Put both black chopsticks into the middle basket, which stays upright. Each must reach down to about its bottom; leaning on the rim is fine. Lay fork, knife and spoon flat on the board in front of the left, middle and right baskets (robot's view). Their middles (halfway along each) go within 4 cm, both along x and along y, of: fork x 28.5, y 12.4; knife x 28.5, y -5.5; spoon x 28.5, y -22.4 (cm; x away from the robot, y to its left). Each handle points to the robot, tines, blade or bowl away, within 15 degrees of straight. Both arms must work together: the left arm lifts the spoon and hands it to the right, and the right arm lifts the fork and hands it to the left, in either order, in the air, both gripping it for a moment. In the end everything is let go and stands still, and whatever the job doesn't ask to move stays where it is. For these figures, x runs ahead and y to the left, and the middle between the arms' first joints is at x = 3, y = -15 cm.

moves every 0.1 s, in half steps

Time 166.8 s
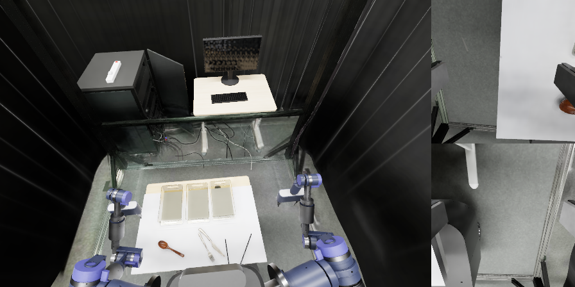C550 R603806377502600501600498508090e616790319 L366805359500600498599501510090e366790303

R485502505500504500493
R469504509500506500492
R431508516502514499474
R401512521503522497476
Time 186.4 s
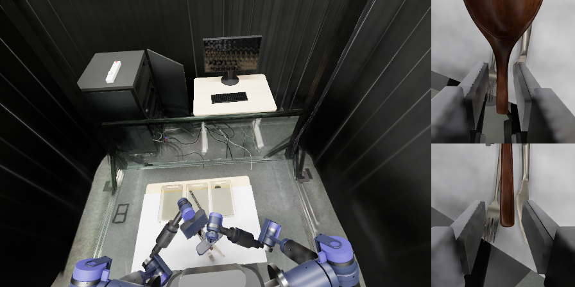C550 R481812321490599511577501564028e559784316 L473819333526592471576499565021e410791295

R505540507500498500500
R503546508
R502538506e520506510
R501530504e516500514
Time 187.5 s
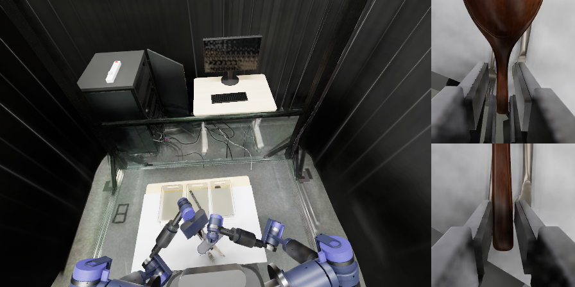C550 R482822322491599510576500565016e565786317 L473819333526592471576499565024e409791296

L500498500500500500517
L498500501500500500510e470498523
L498498501e462498531
L492482507
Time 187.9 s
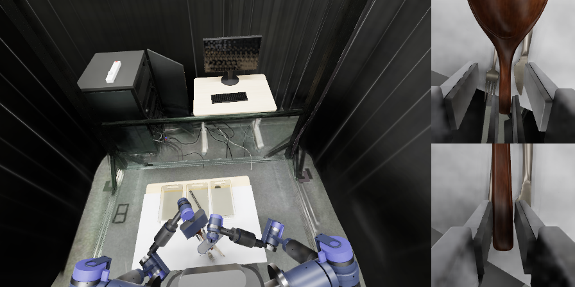C550 R482822322491599510576500565016e565786317 L472818333525592471576499565038e405791299

Re504494518 L491466510
R516502498500510500490e515502512 L459454528500488500500e459490545
R533504499500520500490 L426448544500478500500e438492546
R571510489500542500490 L397468550501468502500
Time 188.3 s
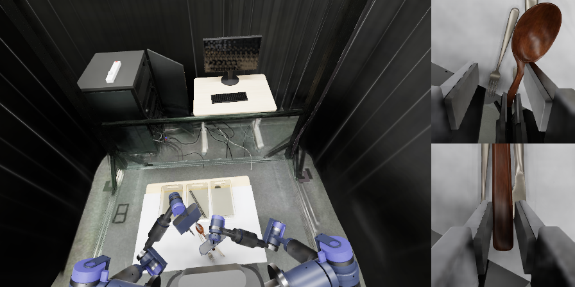C550 R487822322492599512583500555016e569788316 L461810340528592474569499573038e400790304

R602514487500560500490 L386490550500460500500
R609520484500562500490 L385498548500460500495
R603522486500560500490 L389498546500460500495
R571530489497540499490 L420498533500472500500
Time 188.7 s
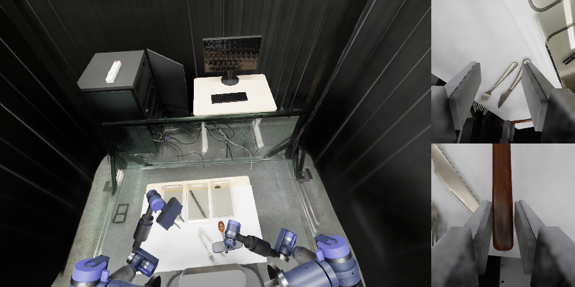C550 R508826319498599514599500515016e582796306 L438809350534592483545499589034e388792302

R540536492497520499490 L450496520500482500500
R515540495500508500490 L480494509500492500500
R508542497 L495496504
R504536499 L503496501
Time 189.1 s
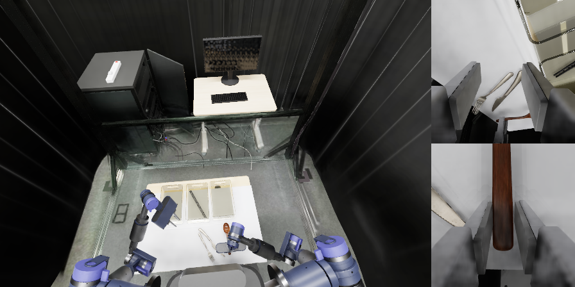C550 R511834319499599514600500509016e588798302 L434809352536592485540499592034e385792301

R502532499 L503496501
R499518498500502500516 L503496501
R499506498500502500516 L503494501
R499502498500500500509 L502496499
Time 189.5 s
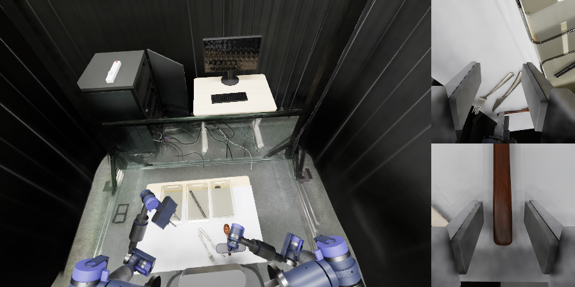C550 R512837320499599514600500508032e589798301 L434809351535592485540500592034e384792302

hold
hold
hold
hold
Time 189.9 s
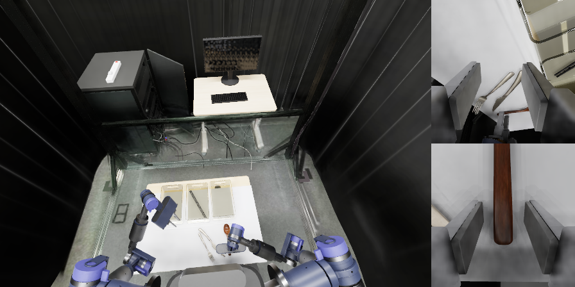C550 R512837319499599514600500508032e589798301 L434809351535592485540500592034e383792302

hold
R500482500
R500464500
R479434507496494501500
R459408515494486500500
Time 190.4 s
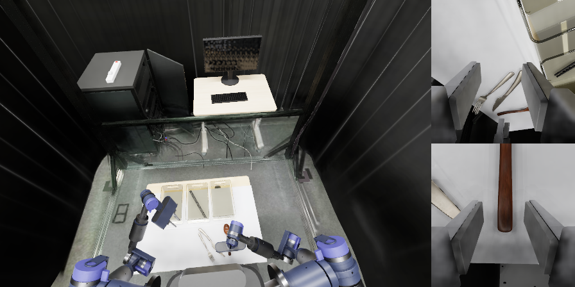C550 R510828320499599512599500511032e583796305 L434809351535592485540500592034e383792302

R421426528489474500500
R393456539482464498500
R382468545482460496500
R380470545483460495500
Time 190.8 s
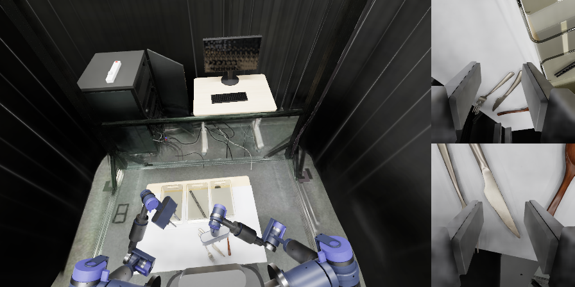C550 R489819328501600499593499537032e562785317 L434809351535592485540500592034e383792302

R389488540488468496500
R400508536490476495500
R434520524495486498500
R460524514
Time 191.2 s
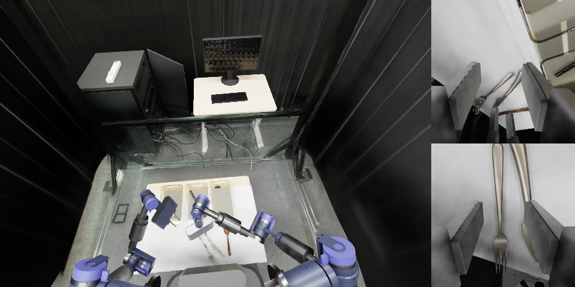C550 R471821334503600494587501550032e548773324 L434809351535592485540500592034e383792302

R485516505
R496504499e499494509
Re502494510
hold
